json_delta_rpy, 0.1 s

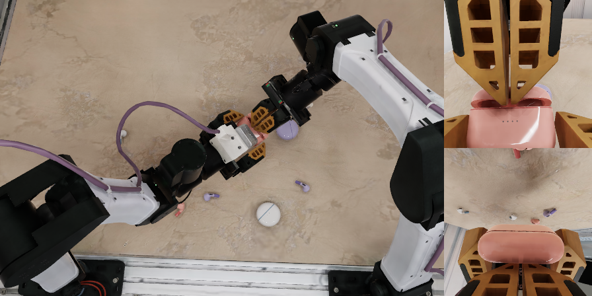R 293 -49 122, -36 64 -68, -77 -61 -17, 0. L 287 -34 93, 64 -72 -25, -77 -62 -17, 60. Camera 18 16 802, 31 0 -95, 4 -100 1

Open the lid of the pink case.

{"right": {"position": {"x": 2.2, "y": -1.5, "z": -0.9}, "rotation": {"roll": 0.1, "pitch": 0.1, "yaw": -0.1}}, "left": {"grip": 0.58}}
